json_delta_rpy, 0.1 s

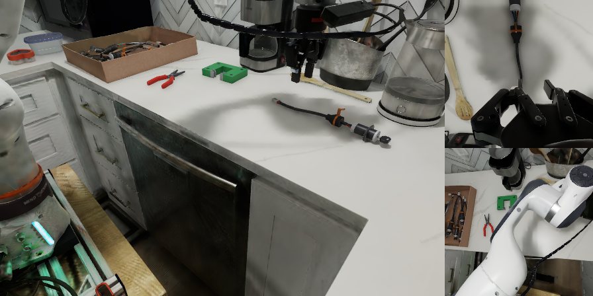R 657 -218 117, 0 0 -100, -100 7 0, 42. Camera 37 -607 392, 54 61 -58, 75 -67 -2

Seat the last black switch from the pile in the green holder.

{"arm": {"position": {"x": 1.5, "y": -10.7, "z": -2.9}, "rotation": {"roll": 0.2, "pitch": 0.0, "yaw": 0.4}, "grip": 0.50}}
